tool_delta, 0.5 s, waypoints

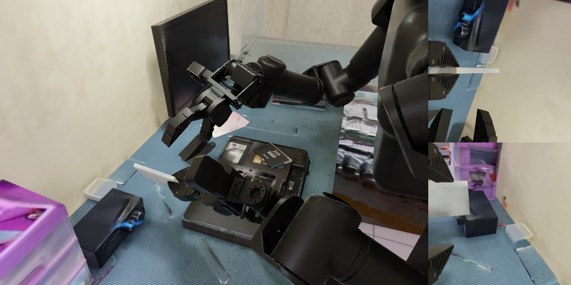R -98 457 607, -67 55 -49, 31 81 49, 90. L -80 464 511, -68 43 60, 39 -48 79, 9. Camera 604, 0 58 82, 100 0 0

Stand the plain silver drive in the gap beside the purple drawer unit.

R461565388443509514501 L502404450517500522491
